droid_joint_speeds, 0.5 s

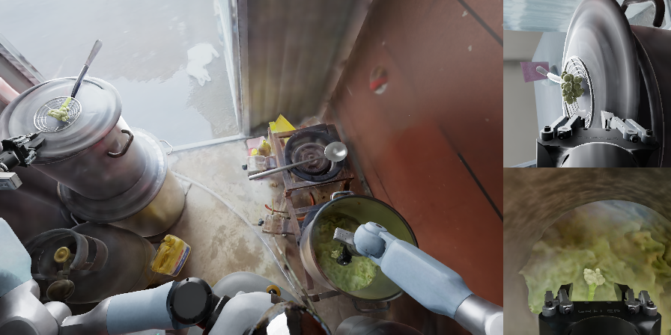R joints -111 -56 67 114 59 -38 -37, 381 -156 99, -1 0 -100, 99 10 -1, 61. L joints 153 -38 -151 -64 -7 -36 55, 158 904 483, 78 42 -45, -43 -15 -89, 24. Camera 92 92 1155, 39 21 -90, 48 -88 0

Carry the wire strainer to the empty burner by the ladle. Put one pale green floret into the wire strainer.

[-0.09, -0.01, -0.01, -0.02, 0.06, -0.03, 0.12, 0.42, -0.01, 0.05, 0.03, 0.02, 0.04, 0.02, -0.04, 0.77]
